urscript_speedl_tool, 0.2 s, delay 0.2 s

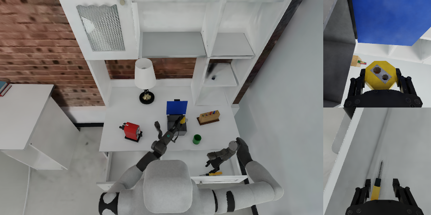R 339 1261 354, -54 77 -33, -33 16 93, 43. L 149 1047 624, 61 4 79, -11 -99 13, 54. Camera 1195, 1 82 57, 100 -1 0

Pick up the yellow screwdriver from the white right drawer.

speedl(in_tool([-0.047, -0.022, -0.021, 0.08, -0.08, -0.01]), a=5) # right
rq_move(99) # right
speedl(in_tool([0.000, 0.000, 0.000, 0.00, 0.00, 0.00]), a=5) # left
rq_move(207) # left
